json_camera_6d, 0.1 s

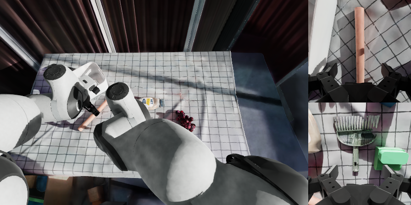R -115 104 813, -2 42 91, -5 90 -42, 85. L -313 30 847, 0 39 92, 78 58 -25, 85. Camera 869, -1 -40 -91
{"right": {"position": [-0.115, 0.104, 0.813], "rotation": [0.999, 0.054, -0.005, -0.051, 0.905, -0.423], "gripper": 0.085}, "left": {"position": [-0.313, 0.030, 0.847], "rotation": [0.626, -0.719, 0.301, 0.780, 0.576, -0.247], "gripper": 0.085}}

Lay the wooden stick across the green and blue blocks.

{"right": {"position": [-0.118, 0.101, 0.818], "rotation": [0.998, 0.045, -0.031, -0.054, 0.912, -0.407], "gripper": 0.085}, "left": {"position": [-0.311, 0.031, 0.854], "rotation": [0.617, -0.723, 0.311, 0.787, 0.561, -0.258], "gripper": 0.085}}
